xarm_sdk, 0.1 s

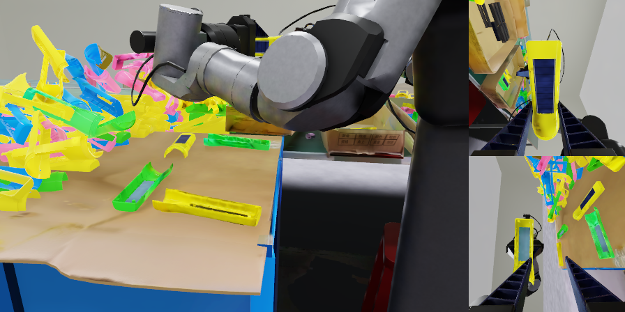R 330 -180 196, 47 86 -18, 3 -22 -97, 55. L 327 -83 236, -9 -100 0, 0 0 100, 41. Camera 25 683 261, 42 -85 -32, -90 -44 0
right.set_servo_cartesian([330.4, -179.9, 196.1, -100.4, -7.7, -27.3])
right.set_gripper_position(452)
left.set_servo_cartesian([326.7, -82.7, 236.1, 90.2, 0.1, -5.1])
left.set_gripper_position(337)

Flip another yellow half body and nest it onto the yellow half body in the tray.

right.set_servo_cartesian([348.5, -144.6, 237.8, -89.5, -0.2, -25.4])
right.set_gripper_position(463)
left.set_servo_cartesian([326.4, -82.8, 236.2, 90.2, 0.1, -5.1])
left.set_gripper_position(203)
